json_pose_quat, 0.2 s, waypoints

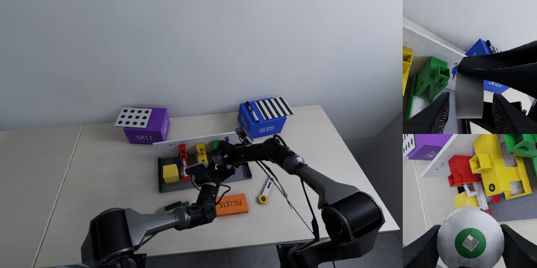R 334 -54 202, 33 71 -62, -18 -60 -78, 56. L 306 -45 206, 91 -32 -26, -9 -78 62, 43. Camera -77 17 874, 62 -1 -79, -6 -100 -3
{"right": {"position": [0.334, -0.054, 0.202], "rotation": [0.420, -0.887, 0.153, -0.113], "gripper": 0.056}, "left": {"position": [0.306, -0.045, 0.206], "rotation": [0.298, 0.781, 0.142, 0.530], "gripper": 0.043}}

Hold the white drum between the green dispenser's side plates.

{"right": {"rotation": [0.418, -0.888, 0.154, -0.113], "gripper": 0.029}, "left": {"position": [0.307, -0.047, 0.201], "rotation": [0.297, 0.785, 0.137, 0.526], "gripper": 0.042}}
